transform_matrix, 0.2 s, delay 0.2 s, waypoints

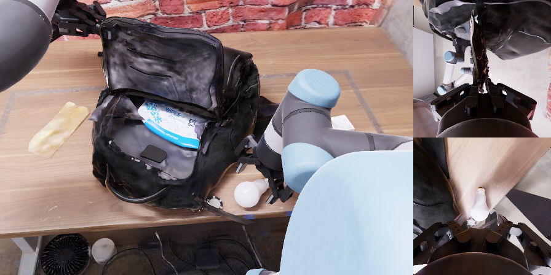R 322 -136 76, 5 22 -97, -81 -56 -17, 85. L 622 162 286, -53 -83 -17, 85 -53 -5, 12. Camera -103 24 727, 66 -8 -75, -11 -99 1
right matrix: 0.585 -0.810 0.046 0.322 -0.797 -0.563 0.220 -0.136 -0.152 -0.165 -0.975 0.076; gripper: 0.085
left matrix: 0.048 0.846 -0.531 0.622 0.170 -0.530 -0.831 0.162 -0.984 -0.050 -0.169 0.286; gripper: 0.012

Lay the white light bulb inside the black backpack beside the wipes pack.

right matrix: 0.552 -0.832 0.056 0.325 -0.820 -0.530 0.217 -0.127 -0.150 -0.166 -0.975 0.056
left matrix: 0.041 0.849 -0.526 0.622 0.174 -0.525 -0.833 0.162 -0.984 -0.057 -0.170 0.286; gripper: 0.000
